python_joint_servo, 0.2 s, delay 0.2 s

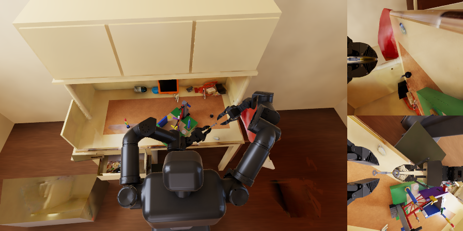R joints 50 -147 6 -63 -61 -66 44, 489 -303 171, 1 53 -85, 80 50 32, 29. L joints 76 178 46 -99 -91 17 -38, 471 -229 110, 58 -75 -32, 81 49 32, 4. Camera -165 36 1249, 55 -2 -83, -5 -100 -1
right.servo_j([0.870, -2.559, 0.104, -1.101, -1.068, -1.154, 0.774])
right.gripper.move(0.029)
left.servo_j([1.334, 3.103, 0.811, -1.724, -1.587, 0.291, -0.668])
left.gripper.move(0.004)

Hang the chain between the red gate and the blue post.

right.servo_j([0.914, -2.595, 0.089, -1.125, -1.009, -1.119, 0.667])
left.servo_j([1.334, 3.104, 0.811, -1.724, -1.587, 0.290, -0.668])
left.gripper.move(0.000)
